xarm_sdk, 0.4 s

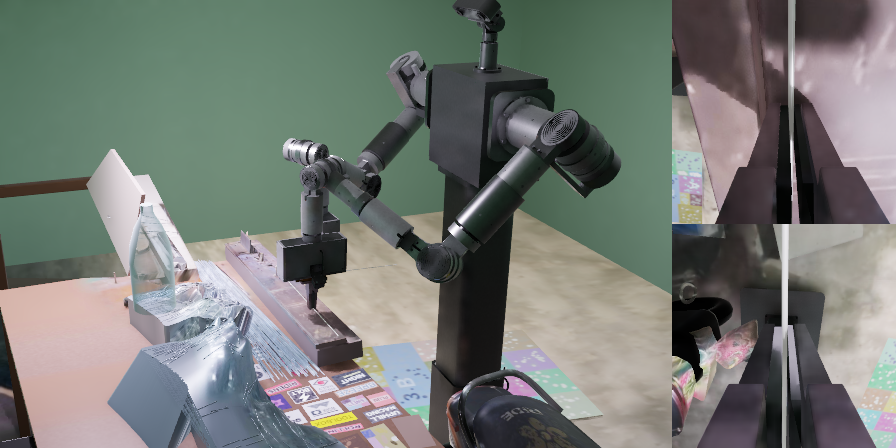R 436 -8 58, 0 1 -100, 5 -100 -1, 2. L 520 175 65, 1 -2 -100, 100 6 1, 2. Camera 1031 1739 857, -32 -88 -34, -94 34 0
right.set_servo_cartesian([436.3, -8.2, 58.2, -179.4, 0.2, 3.0])
right.set_gripper_position(17)
left.set_servo_cartesian([519.9, 174.6, 64.8, 179.6, 1.2, 93.2])
left.set_gripper_position(19)

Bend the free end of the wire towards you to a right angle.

right.set_servo_cartesian([436.8, -8.7, 59.1, -179.5, 0.1, 2.7])
right.set_gripper_position(429)
left.set_servo_cartesian([518.8, 176.5, 64.6, 179.9, 1.2, 93.0])
left.set_gripper_position(0)
